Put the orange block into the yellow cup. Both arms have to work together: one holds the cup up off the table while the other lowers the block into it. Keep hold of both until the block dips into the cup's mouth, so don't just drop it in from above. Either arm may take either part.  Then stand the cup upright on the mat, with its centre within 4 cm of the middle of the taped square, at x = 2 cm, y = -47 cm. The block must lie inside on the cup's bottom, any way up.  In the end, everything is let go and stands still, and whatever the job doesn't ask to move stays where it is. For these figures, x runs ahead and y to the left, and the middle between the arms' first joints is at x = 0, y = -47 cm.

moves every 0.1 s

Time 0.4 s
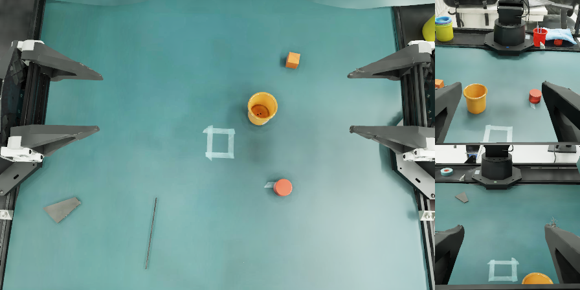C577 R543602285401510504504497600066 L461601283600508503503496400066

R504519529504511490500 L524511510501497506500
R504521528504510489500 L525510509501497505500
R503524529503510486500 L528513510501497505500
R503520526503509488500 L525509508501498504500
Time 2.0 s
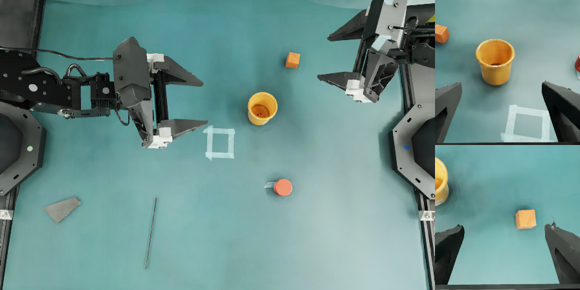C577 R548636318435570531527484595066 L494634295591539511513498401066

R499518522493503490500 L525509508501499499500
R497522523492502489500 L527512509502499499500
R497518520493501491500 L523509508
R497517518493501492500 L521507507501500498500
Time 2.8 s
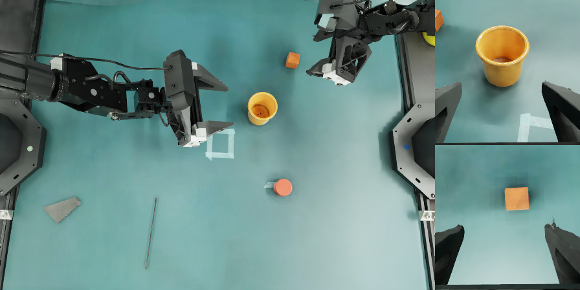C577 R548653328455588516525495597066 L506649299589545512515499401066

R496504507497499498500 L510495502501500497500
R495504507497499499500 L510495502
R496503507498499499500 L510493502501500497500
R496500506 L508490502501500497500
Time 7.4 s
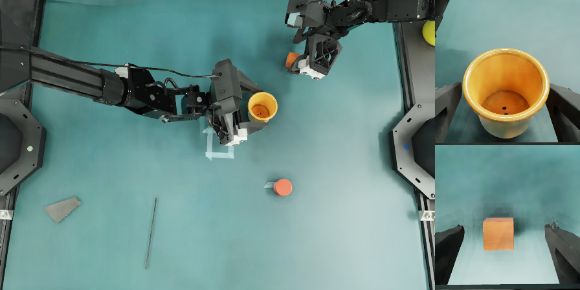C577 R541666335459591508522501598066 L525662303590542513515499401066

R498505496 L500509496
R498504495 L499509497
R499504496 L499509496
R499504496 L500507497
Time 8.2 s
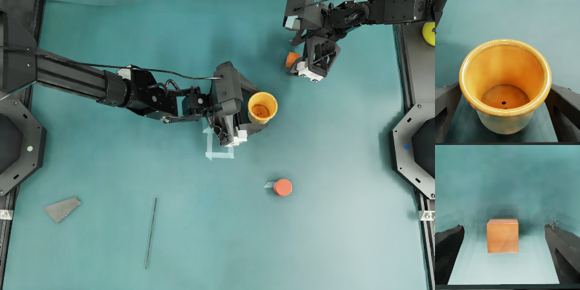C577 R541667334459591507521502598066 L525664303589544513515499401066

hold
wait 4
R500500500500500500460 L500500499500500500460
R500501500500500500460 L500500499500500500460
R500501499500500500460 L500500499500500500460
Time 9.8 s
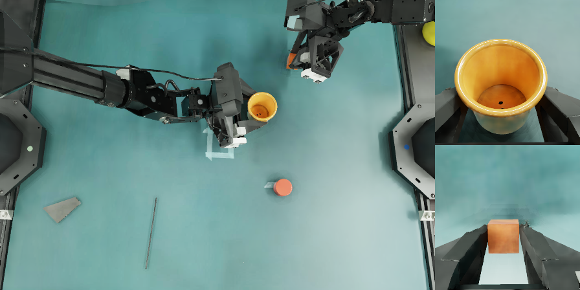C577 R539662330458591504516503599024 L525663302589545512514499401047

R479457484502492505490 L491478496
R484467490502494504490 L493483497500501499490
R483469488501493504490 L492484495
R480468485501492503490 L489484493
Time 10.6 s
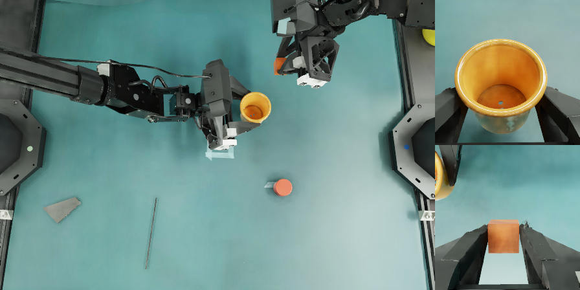C577 R528645318456590496497503600024 L520656298589544509511499401047

R474466479501490502490 L485487491500501499490
R480472484501493502490 L489489492
R479474483502493501490 L488491493500502499490
R477473481501492500490 L487490492
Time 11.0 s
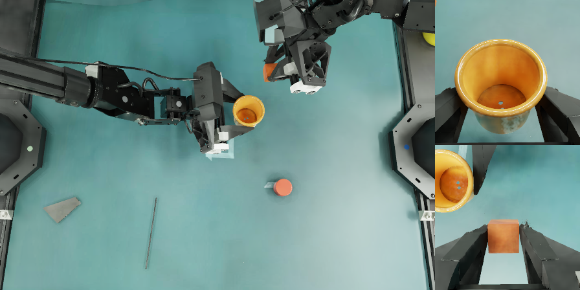C577 R522637311457590492486503599024 L516653296589544508509499400047

R473471475501490500490 L485490491
R479480482501493500490 L488491493
R479482481501494500490 L488493492500502499490
R476481479501494500490 L486494492
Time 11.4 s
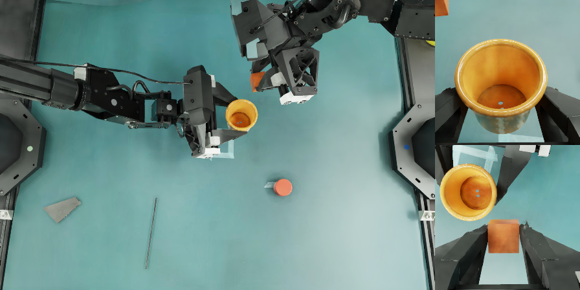C577 R515632304460591488477502597024 L513652293590544507508499400047

R472478473501492499490 L484493491
R478483480501494500490 L488493492
R478486479 L488494492500501499490
R477488479 L487495493500502499490
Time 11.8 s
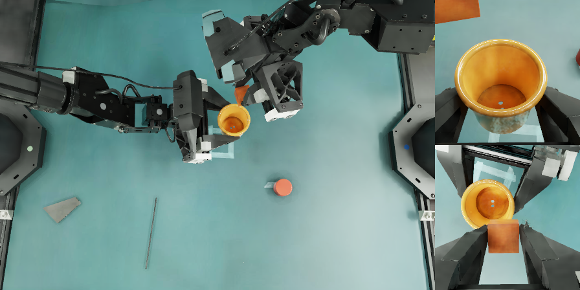C577 R508628296462592487471502596024 L509651290590544505506499400047

R477489476 L486496493
R483491483 L490497495
R487496488 L491497495
R489501492 L491497495
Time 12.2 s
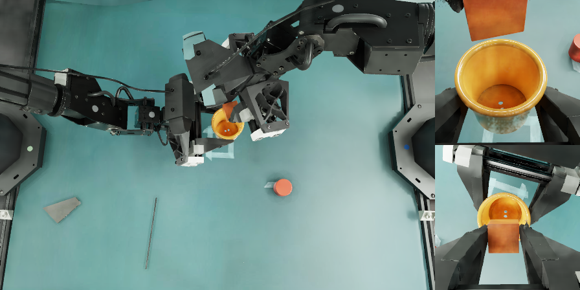C577 R503628289463592486470502595024 L507650289590544504505499400047

R490502492 L491498496
R491501491 L492498497501501500490
R493499495 L493498498
R496500497 L494498498
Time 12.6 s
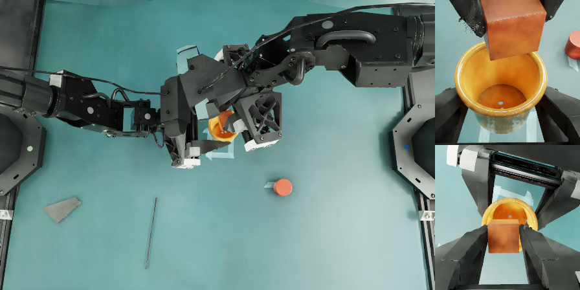C577 R501630286462592487470502595024 L505650288590544504505499400047

R497502498 L494498498
R497503497 L494498498
R499506496 L493499497
R499505497 L494498498
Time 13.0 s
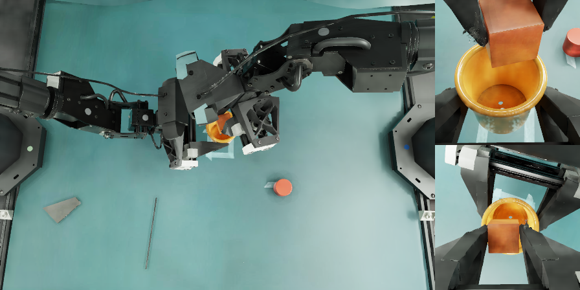C577 R501632286462591487470501595024 L505650287590544504505499400047

R499502498 L495498499
L495498500
R499498500 L496499500
R499498501 L496499500
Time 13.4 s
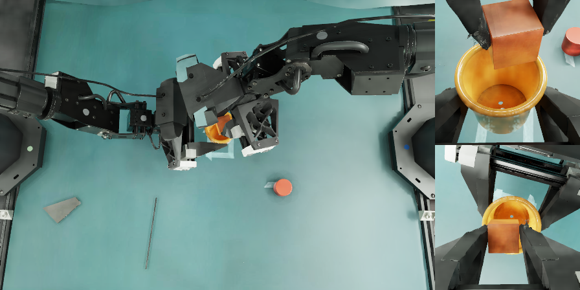C577 R501633285461591487471501596024 L504650287590544504504499400047

L497499500
L499499500
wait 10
R499501503
R498502504
R497503507
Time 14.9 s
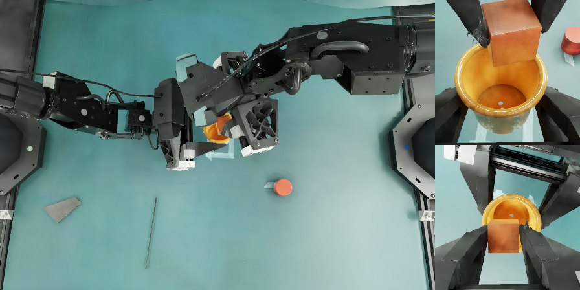C577 R501633285461591487471501596024 L503650287590544504504499400047

R497504507
R497506505
R498508504
R498507502
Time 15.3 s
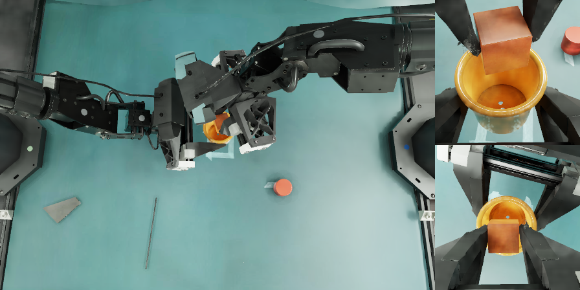C577 R500634286461591487471501596024 L503650287590544504504499400047

R499509502
R500512502
R501512502
R502513502
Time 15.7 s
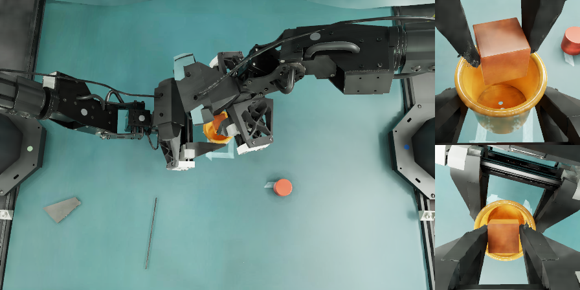C577 R499635286460591487471501596024 L503650287590544504504499400047

R502513502
R502512502
R502512501
R501513499
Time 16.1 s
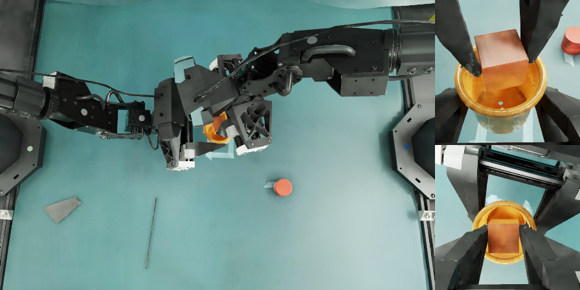C577 R499637286460591487471501596024 L503650287590544504504499400047

R501513499
R502510499
R502508499
R503507499
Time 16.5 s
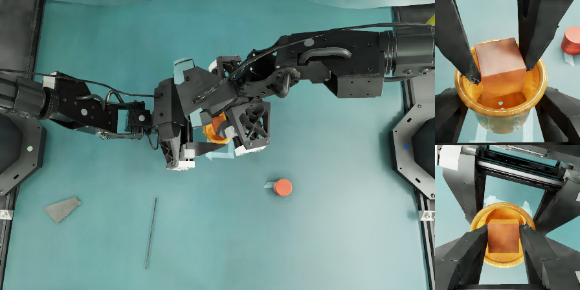C577 R498638287460591487472501596024 L503650287590544504504499400047

R503507498
R503506498
R502506498
R502505499
R501503499
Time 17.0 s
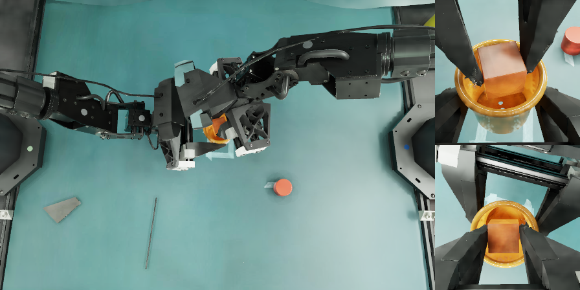C577 R499640286461591487472501596024 L503650287590544504504499400047

R501502499
hold
hold
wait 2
R500500499500500499514
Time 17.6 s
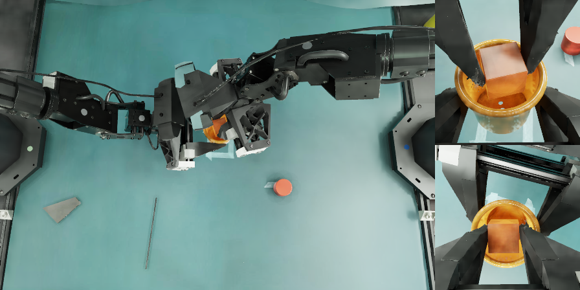C577 R499640286461591487471501596024 L503650287590544504504499400047

R500500500500500499506
hold
R498497501
R498497501
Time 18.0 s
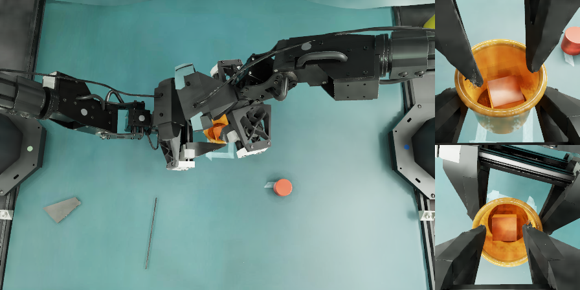C577 R500641286462592487471502596030 L503650287590544504504499400047

R498498501
R498498500
R499493500 L499506499
R501488501 L499511499
R506481500 L499521499
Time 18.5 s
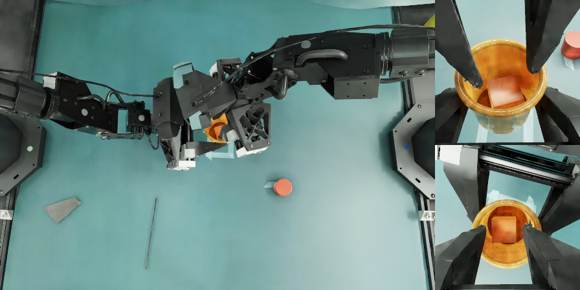C577 R500640286463592487471502596030 L504649287591542504505499400047

R509475500 L498531500
R507475500 L497528500
R508479500 L497525499
R509483500 L497523500
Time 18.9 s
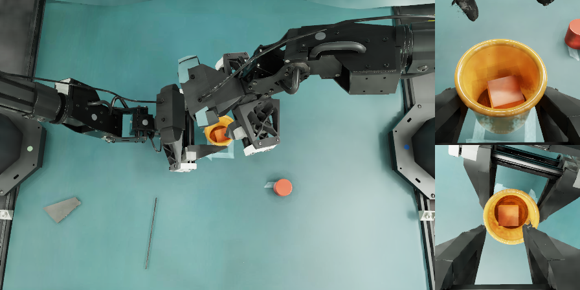C577 R502634286463592487470502596030 L504655287591541504505499400047

R511485501 L497523499
R511488501 L497521499
R511491501 L497518499
R511493501 L497518499
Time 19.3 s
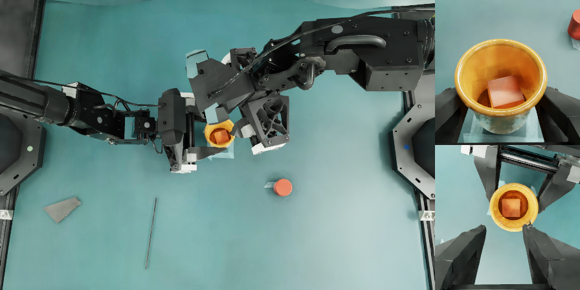C577 R504631285462592487470501595030 L504659287591542504505500400047

R512494501 L497518499
R512495502 L497518499
R509497502 L498514499
R507498502 L497512500
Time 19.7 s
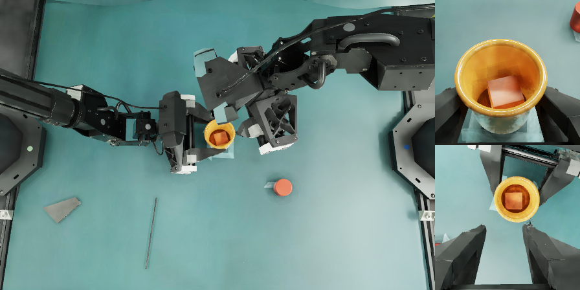C577 R507629285462592487470501595030 L504662287591542504505500400047

R505499502 L498509499
R505499503 L498509500
R504498503 L498509500
R504498502 L498509499
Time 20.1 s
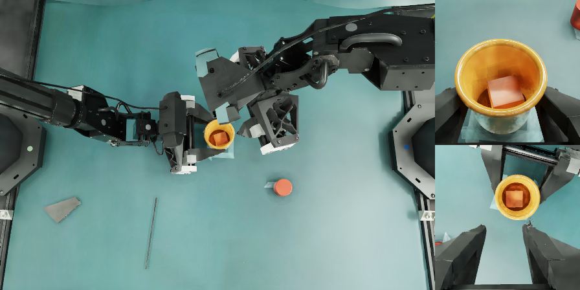C577 R507629285462592487470501595030 L503663287590543504505500400047

R503499502 L498506500
R502500501 L499503499
L499502499
hold
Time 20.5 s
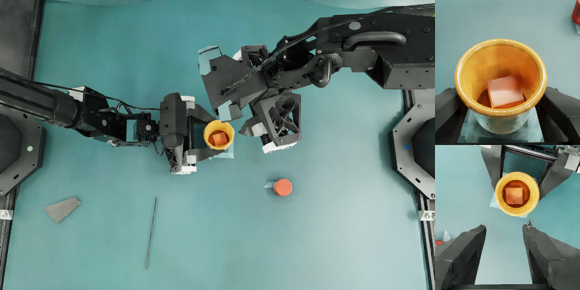C577 R508629285462592487471502596030 L503664287590543504505500400047

L499502499
hold
hold
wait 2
L500500500500501500519
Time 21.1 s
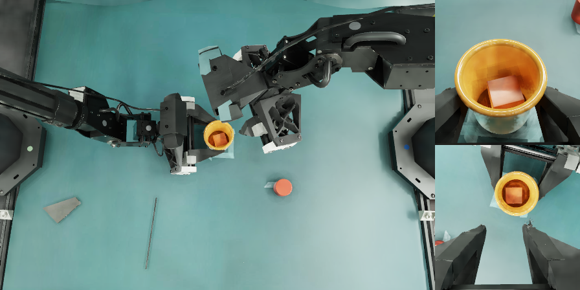C577 R508629285462592487471502596030 L503664287590543504504500400048

L500500501499500500519
L500500501499500500517
hold
hold
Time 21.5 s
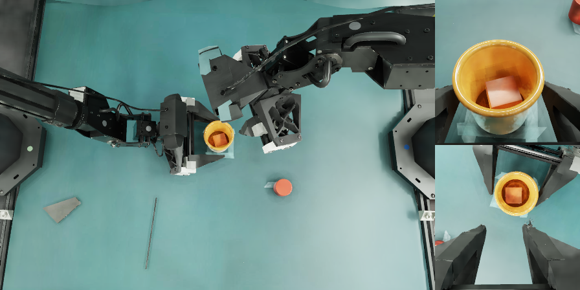C577 R508629285462592487471502596030 L503664286590543503504499400065

hold
hold
L492496502
L485491502
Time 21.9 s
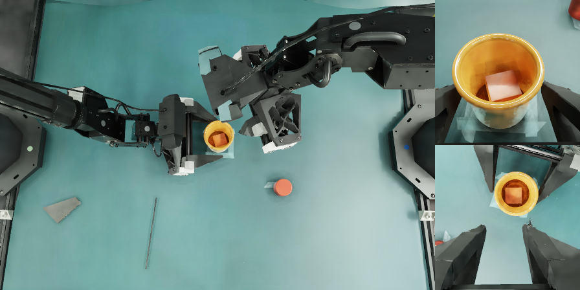C577 R508629285462591487471502596030 L501665286589545503504499400065

L476480500
L470470500
L470464499
L472461500
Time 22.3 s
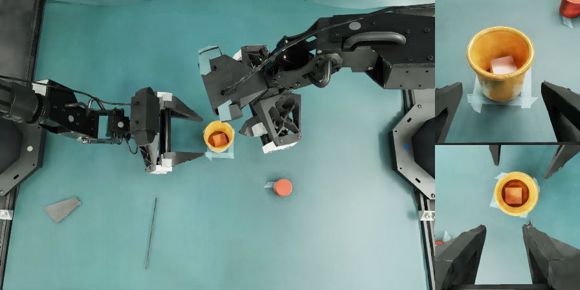C577 R508629285462591487471502596030 L492656286590544503504499400065

L480467500
L486474501
L493485501
L497492501
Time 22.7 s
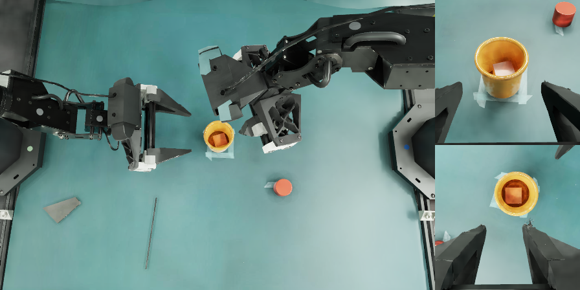C577 R508629285462591487471502596030 L487648286590544503504499400065

L499497501
L500497501
L500496501
L500497500
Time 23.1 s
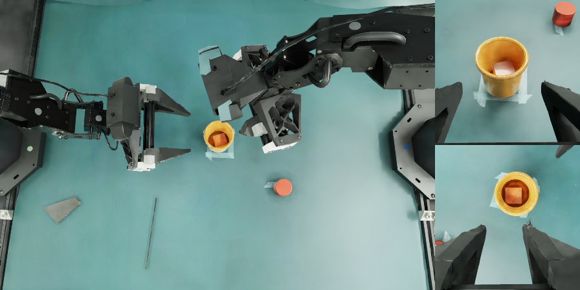C577 R508629285462591487471502596030 L487648286590544503503499400065

L501498500
hold
hold
hold
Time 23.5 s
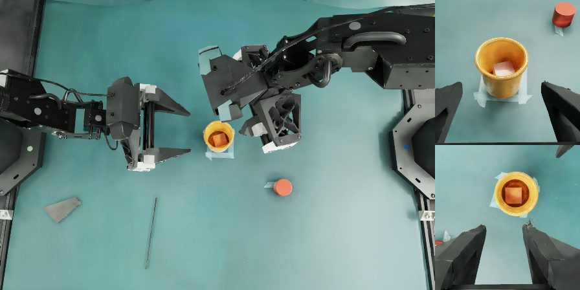C577 R508629285462591487471502596030 L487648286590544503503499400065

hold
hold
hold
hold
